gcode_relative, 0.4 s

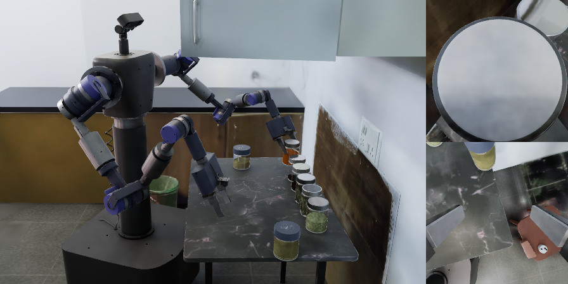R 585 -476 183, 42 4 -91, 9 -100 0, 90. L 672 320 110, 53 -30 -79, -50 -87 0, 83. Camera 989 -1673 873, -33 88 -34, 94 35 0

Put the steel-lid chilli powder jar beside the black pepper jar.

T1 G91 G1 X0.0 Y0.0 Z0.0 A0.0 B0.0 C0.0 S89.2
T2 G91 G1 X7.8 Y3.1 Z-29.0 A-0.1 B-0.1 C0.1 S78.5
